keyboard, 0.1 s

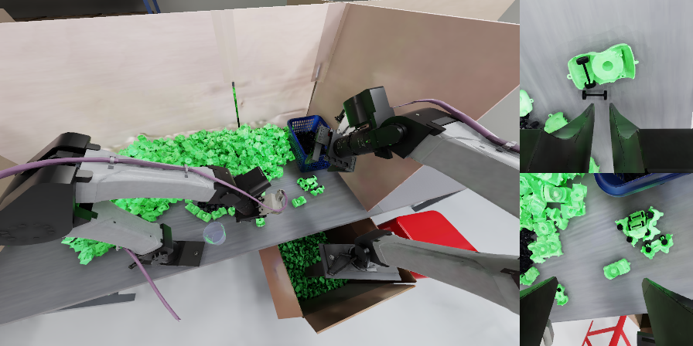R 192 371 320, -22 80 56, 93 34 -11, 87. L -50 532 200, 33 94 3, 5 1 -100, 15. Camera 569, -1 79 61, 100 2 0

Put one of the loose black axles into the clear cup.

L> x1
